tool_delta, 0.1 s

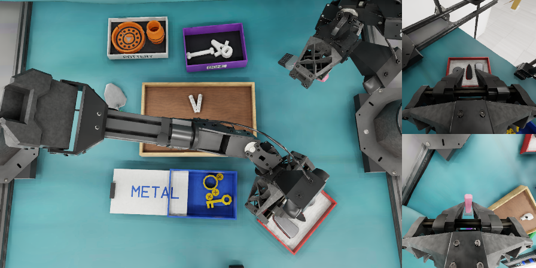R 243 571 255, 11 99 -7, -70 3 -71, 19. L 198 612 -35, 59 58 -56, -69 -1 -73, 29. Camera 673, 0 98 20, 100 0 0

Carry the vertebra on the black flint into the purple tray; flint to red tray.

R500500500500500500481 L504500499500501500501
